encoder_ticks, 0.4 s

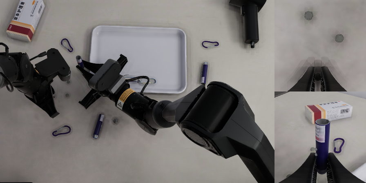R joints 53 139 -60 2 -59 -1, 337 138 49, 60 78 -20, 79 -61 -1, 12. L joints -11 105 -42 -13 30 55, 272 229 17, 7 -12 -99, -82 -57 1, 7. Camera -6 11 856, 33 -1 -94, 1 -100 1
2649,3626,1366,2068,1371,2038,12,1925,3237,1565,1897,2387,2677,7

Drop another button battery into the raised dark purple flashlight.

2649,3626,1366,2068,1371,2038,7,1843,3168,1367,1981,2626,2361,2
